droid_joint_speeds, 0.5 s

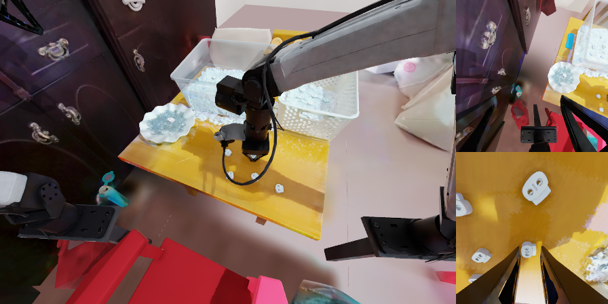R joints 60 126 92 -57 0 -28, 208 -46 13, 1 0 -100, 100 -3 1, 32. L joints 12 77 99 -83 5 11, 280 445 318, 50 2 -87, 0 -100 -2, 98. Camera -83 0 424, 59 6 -81, 5 -100 -3

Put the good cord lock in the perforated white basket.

[0.00, -0.01, -0.01, 0.01, 0.01, 0.00, 0.90, 0.00, 0.00, 0.00, 0.00, 0.00, 0.00, 0.00]
